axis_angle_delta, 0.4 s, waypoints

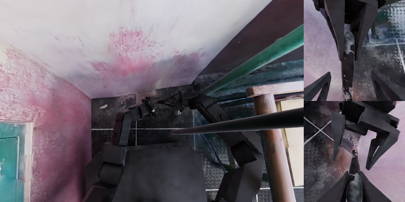R 434 -142 244, 10 80 -59, 76 32 57, 20. L 430 -106 227, 29 -85 -43, -93 -16 -32, 67. Camera 306 -11 1138, 15 -6 -99, -8 -100 4

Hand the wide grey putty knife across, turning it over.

right position: -0.5 -0.7 0.1; rotation: -0.11 -0.79 0.60 48.1; gripper: 0.0
left position: 0.1 0.1 -0.5; rotation: 0.90 -0.35 -0.28 1.7; gripper: 6.8
